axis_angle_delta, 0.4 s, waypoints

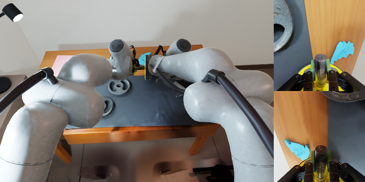R 808 -154 76, 48 14 -87, -87 -5 -49, 26. L 807 20 79, 47 -20 -86, 88 3 48, 25. Camera -2 -2 859, 63 1 -78, 0 -100 -1

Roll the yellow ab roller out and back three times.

right position: -4.0 0.0 -1.0; rotation: -0.18 0.76 -0.63 1.9; gripper: 0.0
left position: -4.0 0.0 -1.0; rotation: 0.15 0.94 0.31 1.1; gripper: 0.0
